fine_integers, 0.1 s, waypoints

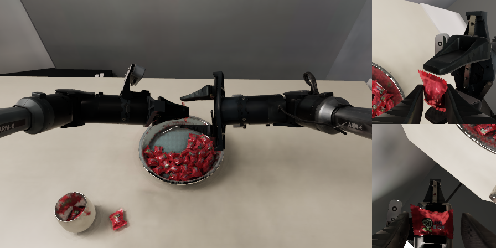R 376 -9 193, 19 94 -28, -80 -2 -61, 53. L 376 6 193, 22 -93 -29, -56 -36 74, 22. Camera 2 -6 581, 66 0 -75, 1 -100 1
37630,-858,19254,-16111,9776,4727,5348,37637,568,19338,18648,-4223,6280,2239

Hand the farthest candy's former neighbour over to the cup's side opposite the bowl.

37457,-2543,19773,-16081,9654,4839,5358,36715,3122,19812,18759,-4166,6231,0
